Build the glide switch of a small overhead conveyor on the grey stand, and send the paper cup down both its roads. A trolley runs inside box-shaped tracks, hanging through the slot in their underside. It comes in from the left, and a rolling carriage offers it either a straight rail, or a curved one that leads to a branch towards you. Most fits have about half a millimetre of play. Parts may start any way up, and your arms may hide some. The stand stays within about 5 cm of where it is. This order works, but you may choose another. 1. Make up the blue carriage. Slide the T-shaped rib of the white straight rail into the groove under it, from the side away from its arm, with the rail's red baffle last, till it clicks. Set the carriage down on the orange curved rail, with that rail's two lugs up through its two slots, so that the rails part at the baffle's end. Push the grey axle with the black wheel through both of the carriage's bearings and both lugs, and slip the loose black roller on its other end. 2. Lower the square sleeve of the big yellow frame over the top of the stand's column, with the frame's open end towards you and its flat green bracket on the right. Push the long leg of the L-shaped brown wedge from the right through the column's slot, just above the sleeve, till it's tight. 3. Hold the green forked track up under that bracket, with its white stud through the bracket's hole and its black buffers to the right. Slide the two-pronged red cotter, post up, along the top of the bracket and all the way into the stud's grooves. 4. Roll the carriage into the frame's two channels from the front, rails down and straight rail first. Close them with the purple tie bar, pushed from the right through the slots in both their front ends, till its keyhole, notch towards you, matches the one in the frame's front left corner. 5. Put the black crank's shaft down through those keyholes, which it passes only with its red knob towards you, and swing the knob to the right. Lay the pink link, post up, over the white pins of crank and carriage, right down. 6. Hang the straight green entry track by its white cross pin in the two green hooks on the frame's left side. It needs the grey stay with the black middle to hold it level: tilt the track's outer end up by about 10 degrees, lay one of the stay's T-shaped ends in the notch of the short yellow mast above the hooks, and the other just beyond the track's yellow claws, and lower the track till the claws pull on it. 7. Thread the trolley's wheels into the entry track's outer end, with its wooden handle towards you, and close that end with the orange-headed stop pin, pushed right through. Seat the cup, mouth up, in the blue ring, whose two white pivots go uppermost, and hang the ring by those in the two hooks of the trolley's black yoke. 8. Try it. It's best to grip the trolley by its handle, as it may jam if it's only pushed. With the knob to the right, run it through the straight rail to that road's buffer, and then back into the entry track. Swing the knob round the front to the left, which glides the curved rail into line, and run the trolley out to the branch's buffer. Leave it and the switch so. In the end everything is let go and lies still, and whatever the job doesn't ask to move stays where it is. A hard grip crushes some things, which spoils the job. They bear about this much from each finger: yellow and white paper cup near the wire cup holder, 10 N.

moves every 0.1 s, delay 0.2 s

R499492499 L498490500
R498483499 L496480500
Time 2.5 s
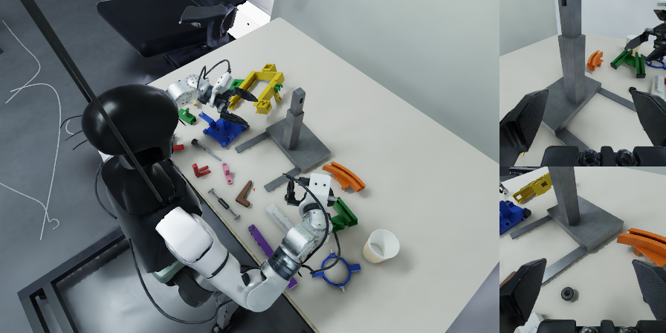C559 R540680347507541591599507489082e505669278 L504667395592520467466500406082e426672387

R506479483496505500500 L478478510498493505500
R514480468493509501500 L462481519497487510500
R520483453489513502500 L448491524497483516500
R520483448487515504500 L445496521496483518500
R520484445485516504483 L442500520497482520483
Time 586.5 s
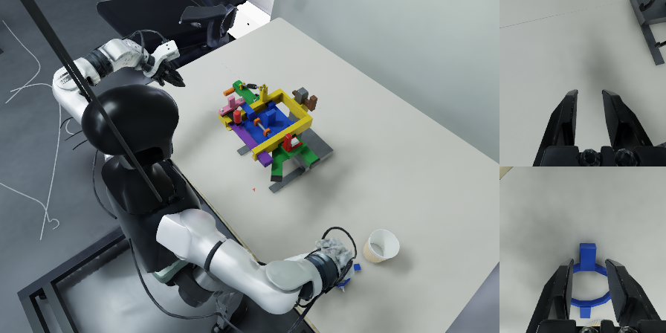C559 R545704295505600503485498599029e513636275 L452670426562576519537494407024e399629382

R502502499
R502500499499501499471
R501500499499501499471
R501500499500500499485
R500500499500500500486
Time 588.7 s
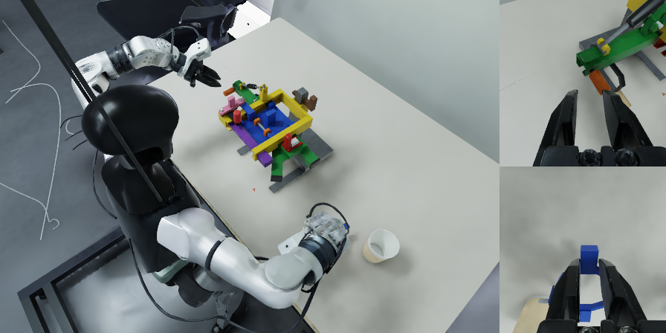C559 R541694314509598517449490585015e514633276 L485656411582557503508494400024e408629389

R513460523503485480490 L530452459488509473500
R513457521503487479490 L517448467485506470500
R512456520503488478490 L508447474482503469500
R510459519503489479490 L507451477481501469500
R508463519503489481490 L507431478483498461500e513571510
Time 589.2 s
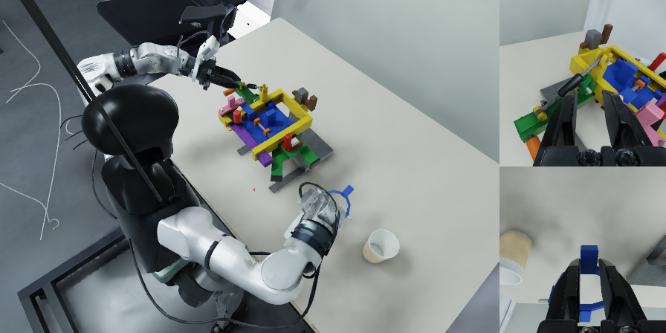C559 R547677324532591526430504571015e513629277 L497644396595528486493475403024e411634391

R505467522504490483490 L510424476486496460500
R503468524505490483490 L515437468491498467500
R500470529507489485490 L517457465499501480500
R498470532509488485490 L515482469498503490500e534520500
R495471535510488487490 L508493483500502496500e522515498
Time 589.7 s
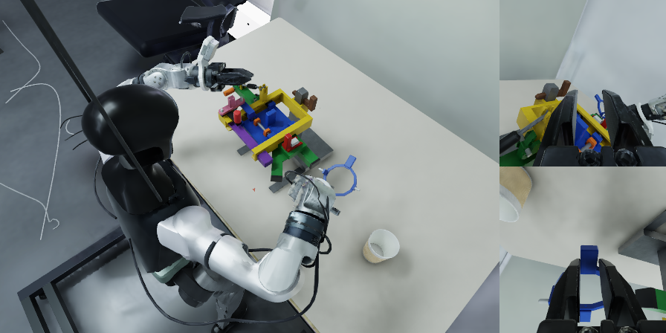C559 R549664332548580536423519560015e513627277 L505623383597481483477460411024e420655394

R493471535510488487490 L503496490
R491470535511488487490 L499496497
R490469533512488487490 L500497496
R487465534513487487490 L500497496
R485461536515487487490 L500497496e508506498
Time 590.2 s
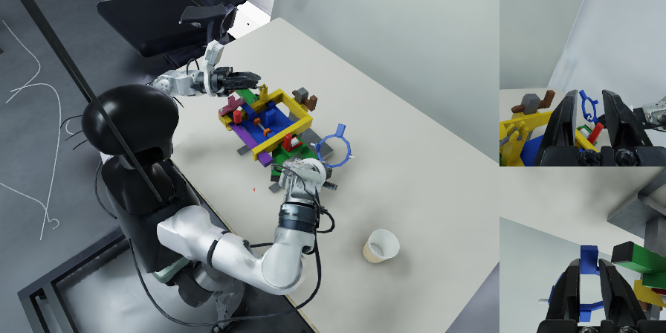C559 R546655345552566554417525549015e515627280 L507622380596478483475460412024e427660394

R482457535516487486490 L500498496e509508497
R480455534518487485490 L500499498
R476452531519486485490
R474451529519486485490
R469462525516484486490
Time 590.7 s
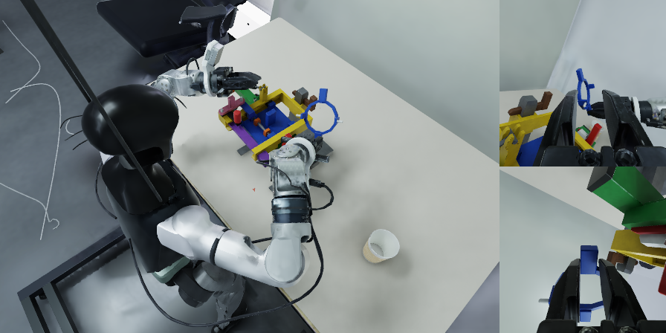C559 R538641359549543576413531539015e516628282 L507621378596478482474462411024e429661393

R464473522513481487490
R463498515504480490490 Le508508497
R463517510497480493490 Le509508496
R470523505494484495490
R478520502494488497490 L500501503
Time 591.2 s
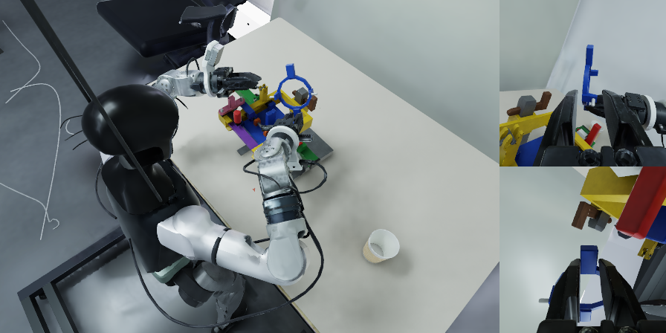C559 R525637367531529590410539518015e516629283 L507621378595477480473461412024e430662393

R488509500497493497490
R495501500500497498490
R499497501
R499496501
R499496501
